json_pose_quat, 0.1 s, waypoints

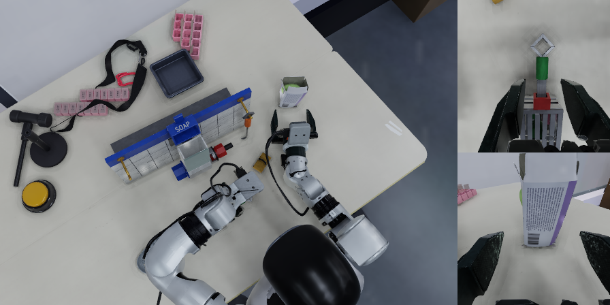R 333 -277 55, 82 -56 -11, -57 -82 -3, 79. L 231 -17 69, -2 -29 -96, -100 7 1, 38. Camera 80 115 1139, 23 -17 -96, -59 -81 0
{"right": {"position": [0.333, -0.277, 0.055], "rotation": [0.190, 0.710, -0.231, 0.638], "gripper": 0.079}, "left": {"position": [0.231, -0.017, 0.069], "rotation": [0.108, 0.676, -0.722, 0.098], "gripper": 0.038}}

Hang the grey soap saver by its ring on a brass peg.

{"right": {"position": [0.334, -0.276, 0.055], "rotation": [0.188, 0.708, -0.234, 0.639], "gripper": 0.080}, "left": {"position": [0.230, -0.017, 0.070], "rotation": [0.108, 0.674, -0.725, 0.097], "gripper": 0.040}}
